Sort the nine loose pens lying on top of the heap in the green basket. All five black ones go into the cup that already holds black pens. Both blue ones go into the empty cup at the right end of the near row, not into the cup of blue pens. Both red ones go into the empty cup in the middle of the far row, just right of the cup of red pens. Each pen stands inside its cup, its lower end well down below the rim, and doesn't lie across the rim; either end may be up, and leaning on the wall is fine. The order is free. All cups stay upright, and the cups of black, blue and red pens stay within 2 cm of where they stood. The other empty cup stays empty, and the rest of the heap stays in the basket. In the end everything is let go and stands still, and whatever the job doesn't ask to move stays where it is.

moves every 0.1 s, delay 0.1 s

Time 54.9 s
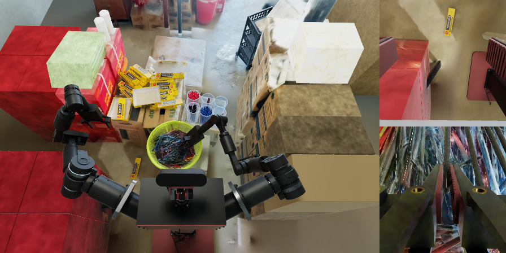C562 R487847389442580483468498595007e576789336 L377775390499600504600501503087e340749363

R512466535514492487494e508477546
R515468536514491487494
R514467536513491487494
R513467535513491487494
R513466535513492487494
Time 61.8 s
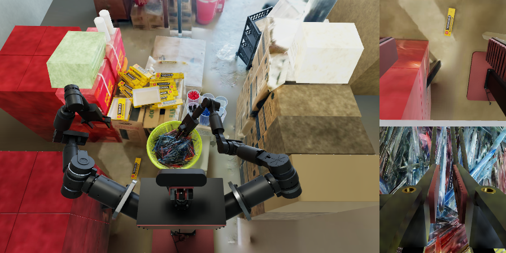C562 R483845404449581470451501587014e552765355 L377775390499600504600501503087e340749363

R500502499
hold
hold
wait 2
R503505502501500499500e499501498
R509514506503501496500e498502497
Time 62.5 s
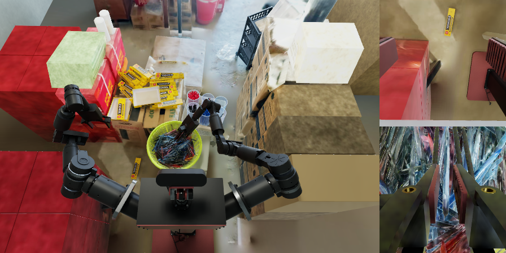C562 R483846403449581470451502587014e552765354 L377775390499600504600501503087e340749363

R511516506504501494500e498502496
R506508503502500497500e499501498
R501502501
hold
hold
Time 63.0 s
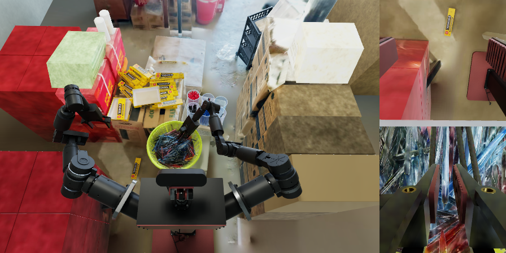C562 R485850405453584473452501588014e551766353 L377775390499600504600501503087e340749363

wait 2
R502504501501500498500e499500499
R507510503502500496500e498501497
R508512504503500496500e497501497
R504507502e498501497
hold
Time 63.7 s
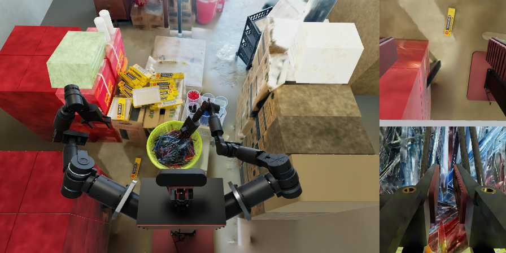C562 R488853406456586475452501588014e551766353 L377775390499600504600501503087e340749363

hold
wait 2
R501501501500500500494
R501501501500500500494
hold
hold
